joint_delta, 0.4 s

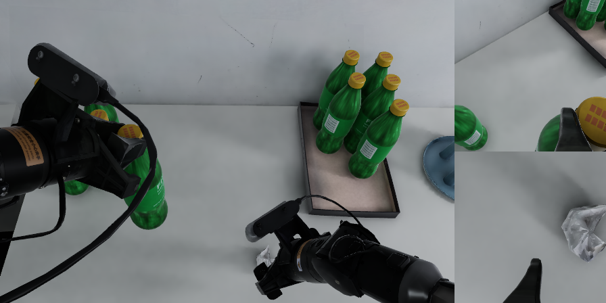R joints 40 78 -33 -5 30 11, 205 -138 78, 27 17 -95, 54 -84 0, 76. L joints -39 68 -76 2 52 -2, 264 80 358, 60 -48 -64, -63 -77 -1, 27. Camera 2 -8 721, 56 -6 -83, -4 -100 5

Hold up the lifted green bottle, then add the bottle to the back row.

R521531492446495638495 L499500500500500500473
